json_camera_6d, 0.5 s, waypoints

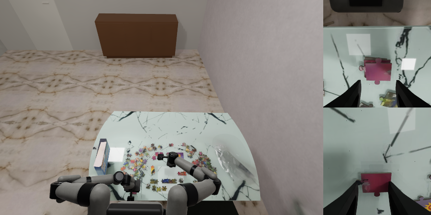R 73 442 1254, -4 68 73, 17 -72 67, 36. L -192 566 1118, -2 66 75, -100 -2 -1, 41. Camera 1245, 3 -67 -74
{"right": {"position": [0.073, 0.442, 1.254], "rotation": [-0.984, -0.156, 0.084, 0.171, -0.719, 0.673], "gripper": 0.036}, "left": {"position": [-0.192, 0.566, 1.118], "rotation": [-0.009, 0.754, -0.656, -1.000, -0.023, -0.013], "gripper": 0.041}}

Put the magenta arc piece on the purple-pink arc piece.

{"right": {"position": [0.136, 0.505, 1.157], "rotation": [-0.999, -0.041, -0.002, 0.029, -0.740, 0.673], "gripper": 0.030}, "left": {"position": [-0.211, 0.532, 1.077], "rotation": [-0.014, 0.754, -0.657, -0.999, -0.034, -0.017], "gripper": 0.042}}
